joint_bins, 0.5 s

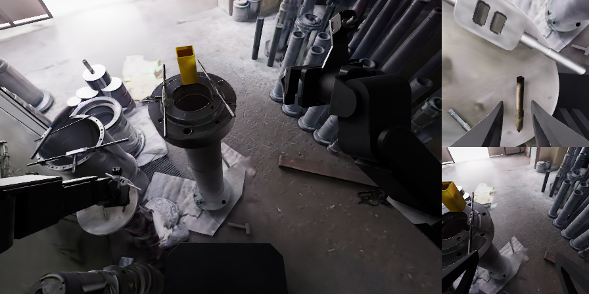R joints -26 31 42 -126 -18 -42 69, 553 -148 503, 85 17 -50, 20 -98 0, 89. L joints 31 -37 -92 40 96 6 -29, 415 405 13, -1 1 -100, 9 -100 -1, 33. Torso joints 0. Base. Camera 217 23 784, 50 0 -86, 1 -100 0

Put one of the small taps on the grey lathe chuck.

128 128 128 128 128 128 128 228 128 128 128 128 128 128 128 0 128 128 128 128
